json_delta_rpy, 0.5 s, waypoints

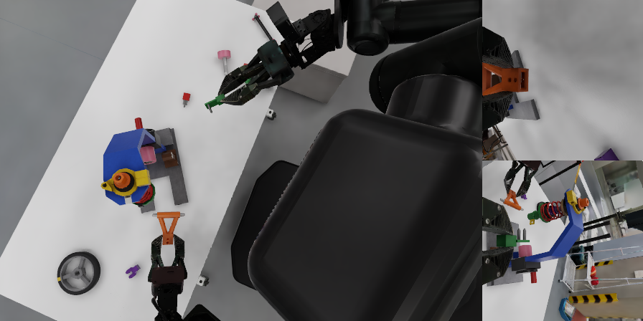R 299 -217 301, 62 70 -36, 67 -71 -23, 16. L 333 156 69, 45 -60 -66, 89 38 25, 30. Camera 161 16 958, 7 -16 -98, -93 -38 0

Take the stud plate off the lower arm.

{"right": {"position": {"x": 0.2, "y": -0.1, "z": 0.3}, "grip": 0.00}, "left": {"position": {"x": 59.1, "y": -110.6, "z": -16.2}, "rotation": {"roll": -8.1, "pitch": 12.4, "yaw": 9.9}, "grip": 0.00}}
